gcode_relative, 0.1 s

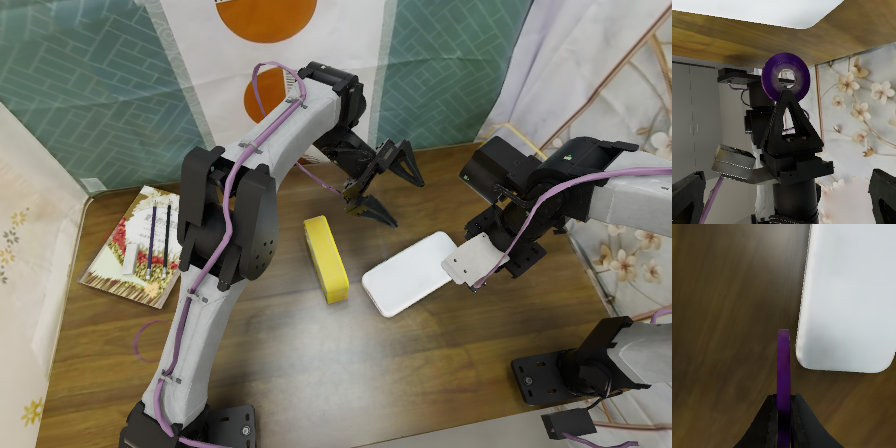R 186 -193 113, 0 3 -100, 89 45 1, 5. L 289 -73 170, -58 -68 -45, 74 -67 5, 86. Camera 3 86 665, 47 -7 -88, -16 -99 0

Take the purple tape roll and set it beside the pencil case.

T1 G91 G1 X-0.4 Y-0.2 Z-1.8 A0.0 B0.0 C0.0 S0.0
T2 G91 G1 X0.0 Y0.0 Z0.0 A0.0 B0.0 C0.0 S86.1
